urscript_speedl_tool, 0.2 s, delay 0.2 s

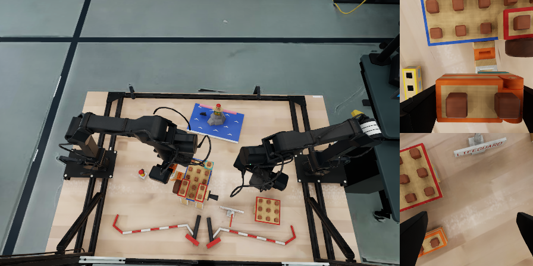R 196 878 214, -19 94 -27, -88 -4 47, 79. L -98 813 264, 10 99 -5, -35 -2 -94, 63. Camera 1034, 0 91 42, 100 0 0

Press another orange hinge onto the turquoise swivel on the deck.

speedl(in_tool([-0.055, -0.022, -0.002, 0.17, 0.04, -0.21]), a=5) # right
rq_move(1) # right
speedl(in_tool([0.036, -0.042, -0.005, 0.00, 0.10, -0.07]), a=5) # left
rq_move(183) # left
